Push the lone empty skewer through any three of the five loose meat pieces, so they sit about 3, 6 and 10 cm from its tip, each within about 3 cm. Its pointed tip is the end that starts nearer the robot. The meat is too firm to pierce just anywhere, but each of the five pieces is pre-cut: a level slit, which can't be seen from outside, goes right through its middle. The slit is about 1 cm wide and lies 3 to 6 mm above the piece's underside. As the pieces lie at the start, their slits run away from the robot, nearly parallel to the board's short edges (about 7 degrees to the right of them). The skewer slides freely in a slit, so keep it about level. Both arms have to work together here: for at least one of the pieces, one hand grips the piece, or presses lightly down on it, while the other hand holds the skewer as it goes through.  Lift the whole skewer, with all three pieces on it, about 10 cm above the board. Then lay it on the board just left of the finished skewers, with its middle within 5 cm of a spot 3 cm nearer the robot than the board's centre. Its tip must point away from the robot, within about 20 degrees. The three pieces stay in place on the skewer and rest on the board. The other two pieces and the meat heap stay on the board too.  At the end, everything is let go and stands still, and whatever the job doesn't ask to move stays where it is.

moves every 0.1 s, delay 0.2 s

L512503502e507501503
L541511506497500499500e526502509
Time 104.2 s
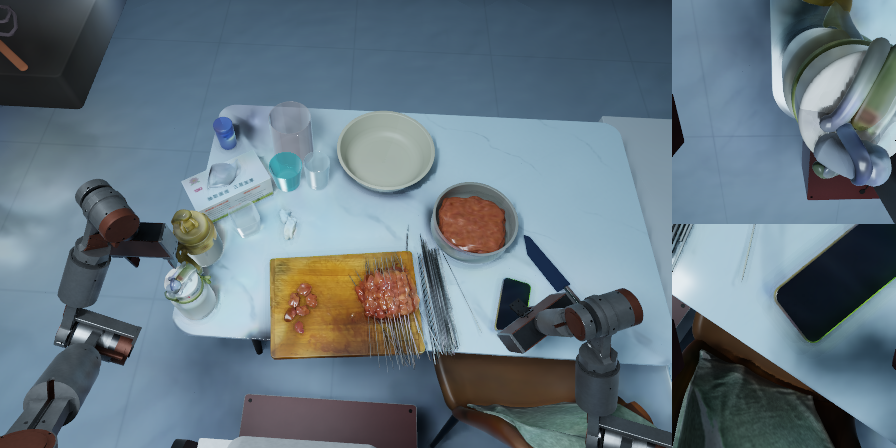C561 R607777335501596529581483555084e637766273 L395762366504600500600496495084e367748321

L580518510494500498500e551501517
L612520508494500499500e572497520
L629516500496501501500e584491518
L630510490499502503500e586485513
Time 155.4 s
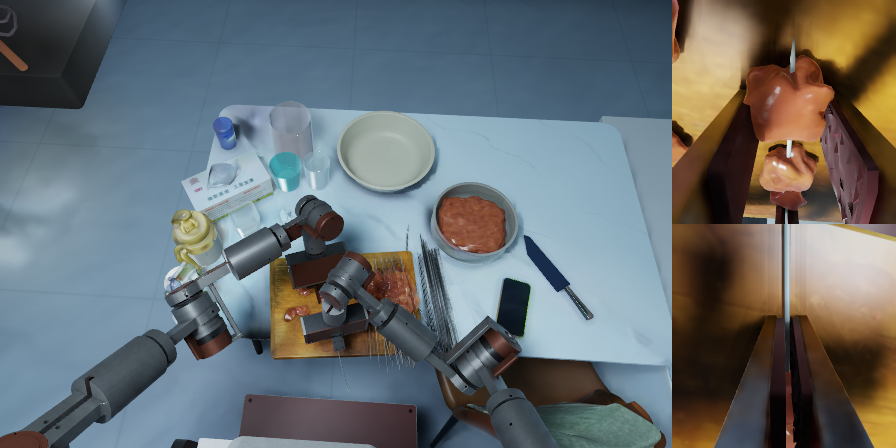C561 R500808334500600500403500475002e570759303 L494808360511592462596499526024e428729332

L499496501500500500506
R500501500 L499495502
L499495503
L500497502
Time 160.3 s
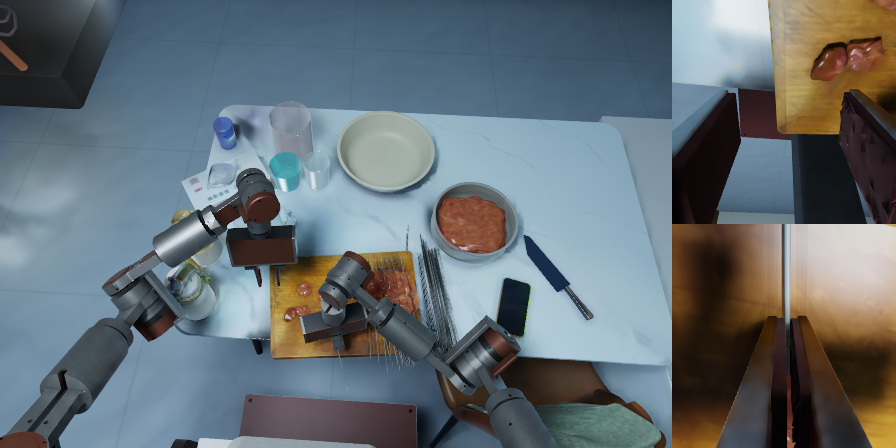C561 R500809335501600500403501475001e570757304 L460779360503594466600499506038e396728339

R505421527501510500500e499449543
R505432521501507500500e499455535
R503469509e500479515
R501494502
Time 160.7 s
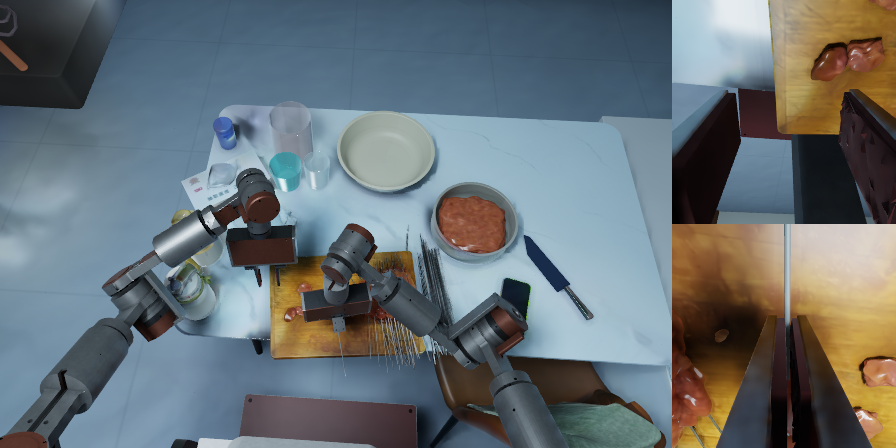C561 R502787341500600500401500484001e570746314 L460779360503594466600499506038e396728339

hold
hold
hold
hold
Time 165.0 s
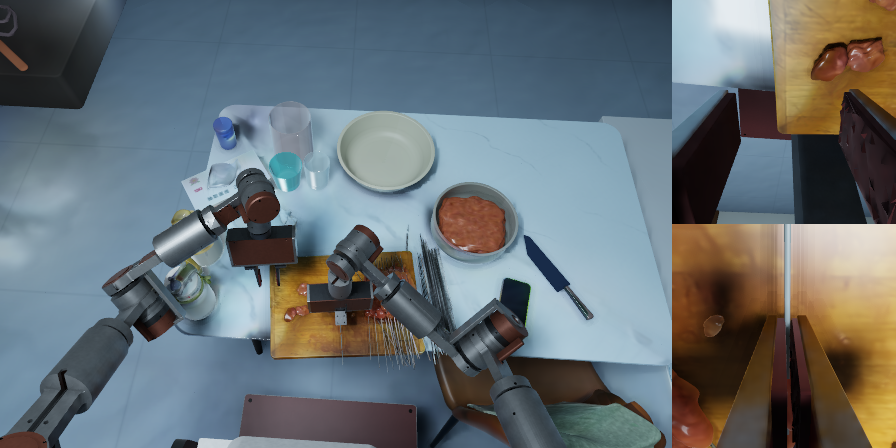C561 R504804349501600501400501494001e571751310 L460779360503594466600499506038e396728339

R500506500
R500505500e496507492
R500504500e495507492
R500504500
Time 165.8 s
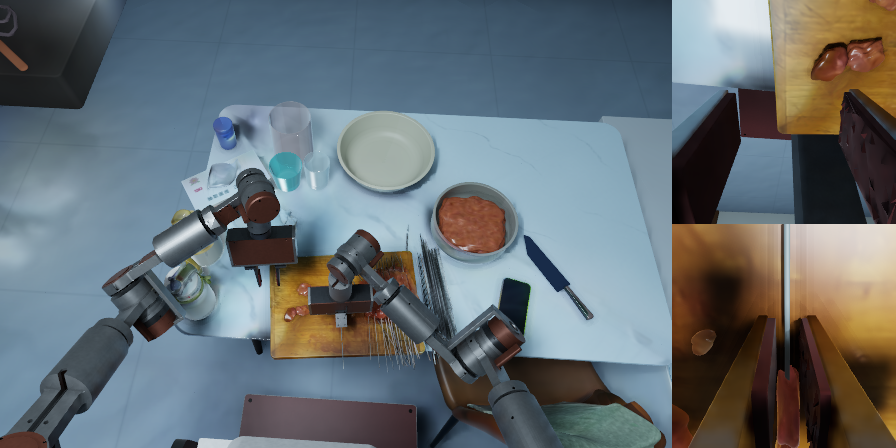C561 R504808349501600501400501494011e570754308 L460779360503594466600499506038e396728339

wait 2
R500496500
R500492500
R500489500500500500504
R500487500
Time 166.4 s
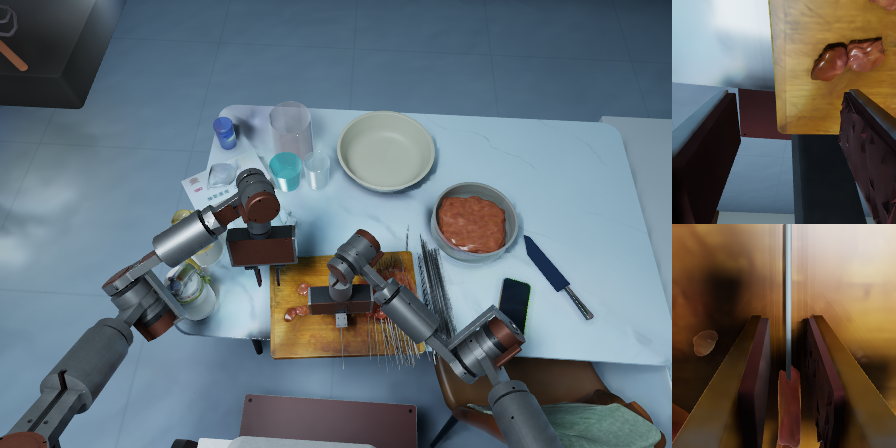C561 R504808349501600500400501494013e570753308 L460779360503594466600499506038e396728339

R500492500
R499492500500500500534e495501498
R499488500500500500534e494499498
R499491500500500501515
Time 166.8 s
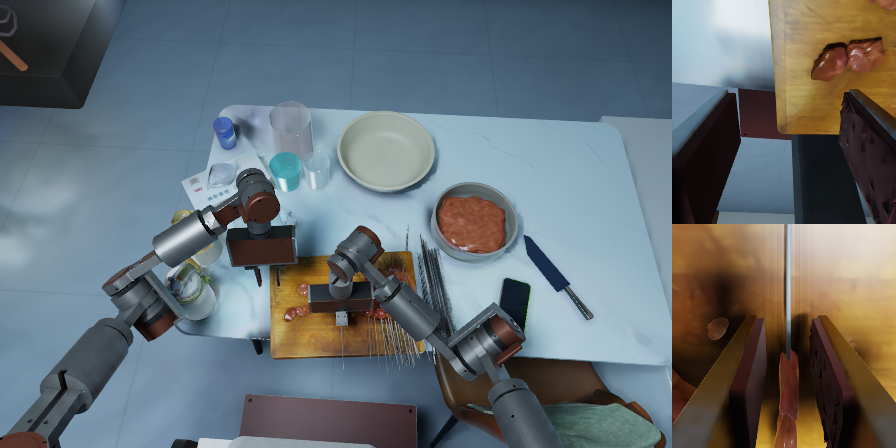C561 R504803349501600501400501494026e570752309 L460779360503594466600499506038e396728339

R500498500
hold
hold
hold
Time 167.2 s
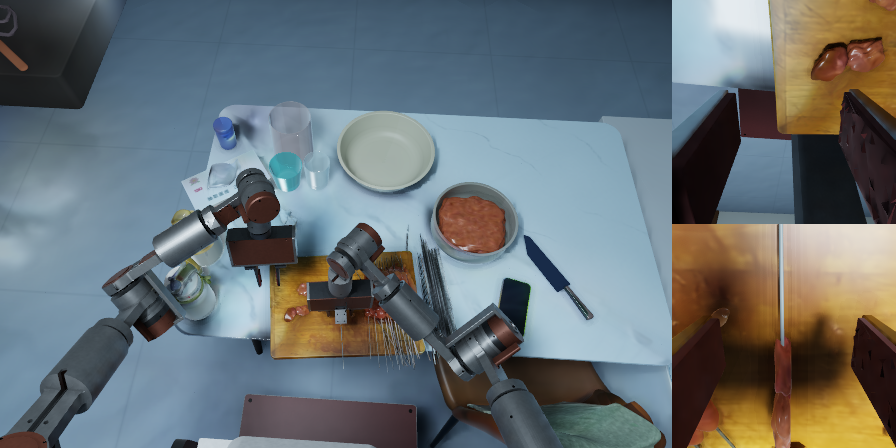C561 R504800349500600501400500494050e569751309 L460779360503594466600499506038e396728339

R504476497e503491509
R514434488499501500500e511474524
R520429486e513471526
R512464494e507485513
R503493500
hold
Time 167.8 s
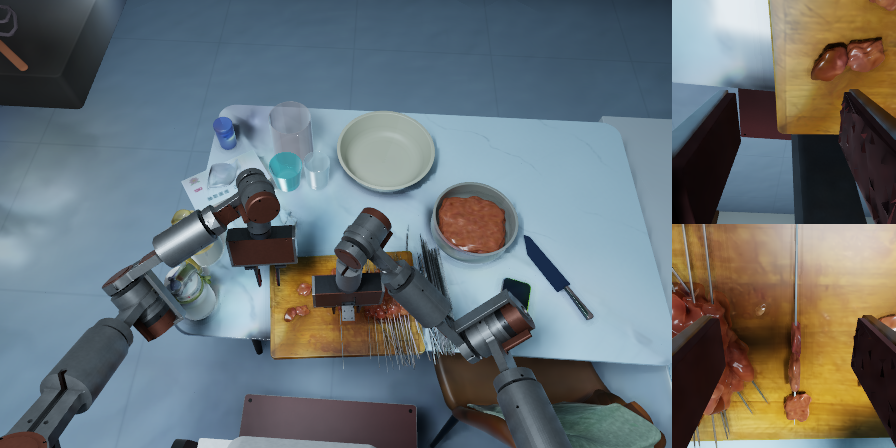C561 R508779344500600500400500494050e572744316 L460779360503594466600499506038e396728339

hold
hold
hold
hold
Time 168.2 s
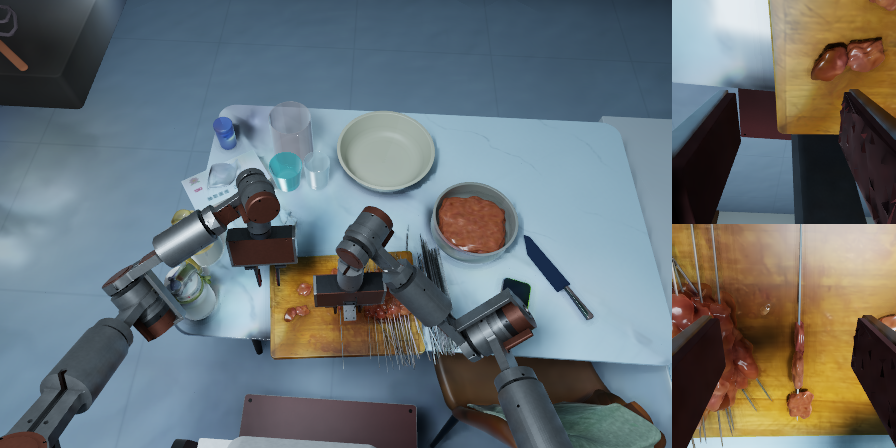C561 R508778343500600500400500494050e572743316 L460779360503594466600499506038e396728339

hold
hold
hold
hold
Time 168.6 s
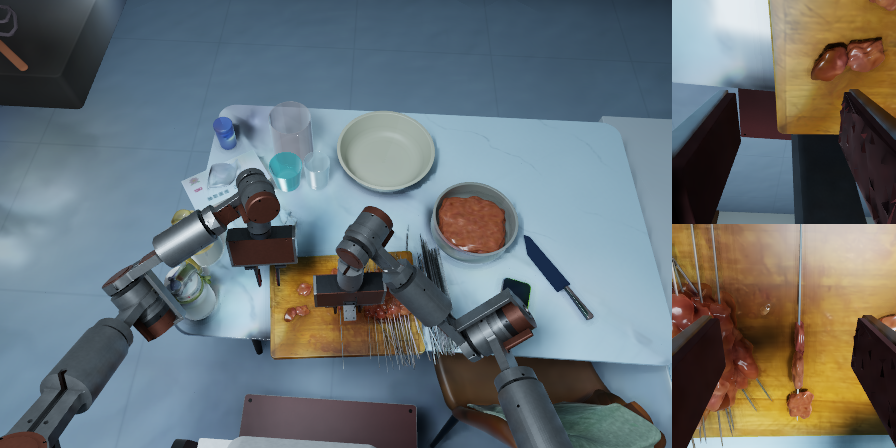C561 R508778343500600500400500494050e572743316 L460779360503594466600499506038e396728339

hold
hold
hold
hold
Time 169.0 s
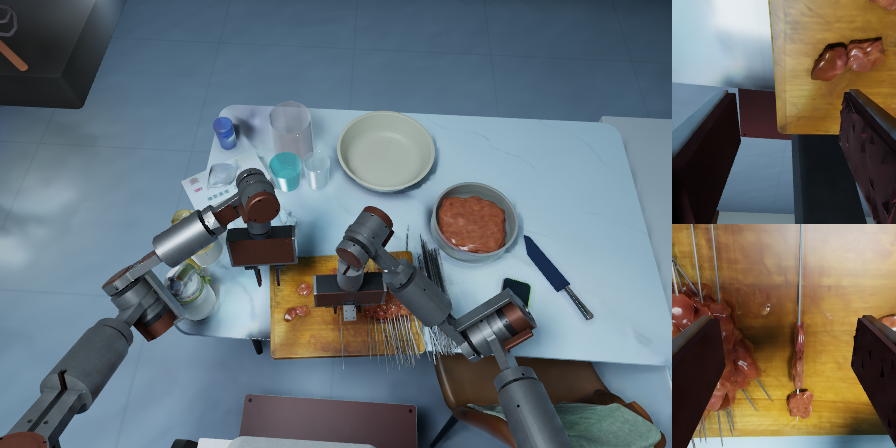C561 R508778343500600500400500494050e572743316 L460779360503594466600499506038e396728339

done
